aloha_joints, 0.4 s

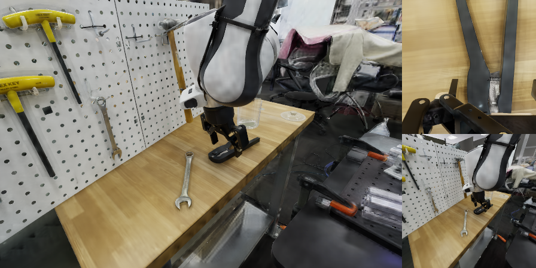R joints -117 -33 148 -138 15 158 -73, 423 158 21, 0 -26 -97, -100 -1 1, 88. Camera 99 513 338, 68 -55 -49, -64 -77 -3
[-2.049, -0.577, 2.586, -2.414, 0.264, 2.760, -1.276, 1.00]

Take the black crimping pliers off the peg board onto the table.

[-1.885, -0.445, 2.422, -2.453, 0.178, 2.649, -1.210, 0.99]
